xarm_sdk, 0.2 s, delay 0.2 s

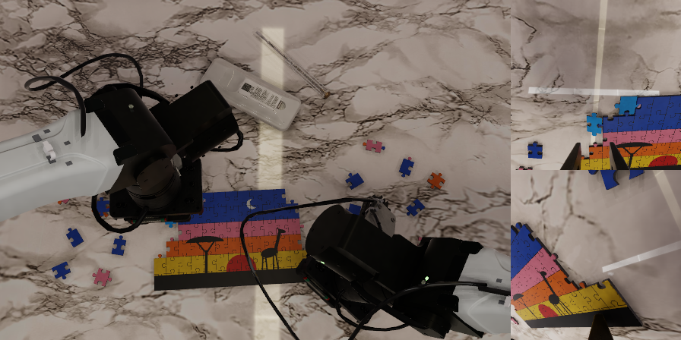R 150 -84 17, 19 44 -88, -53 -71 -46, 0. L 221 93 40, -1 -5 -100, 7 -100 5, 23. Camera -2 -4 859, 32 -1 -95, 2 -100 2
right.set_servo_cartesian([150.4, -84.0, 16.5, -152.2, 5.6, -33.8])
right.set_gripper_position(0)
left.set_servo_cartesian([221.1, 92.8, 40.4, 177.4, 0.8, 4.0])
left.set_gripper_position(209)

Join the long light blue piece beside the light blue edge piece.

right.set_servo_cartesian([156.2, -92.6, 10.5, -153.9, 4.4, -35.9])
left.set_servo_cartesian([222.3, 91.5, 48.0, 176.4, 0.1, 4.5])
left.set_gripper_position(208)
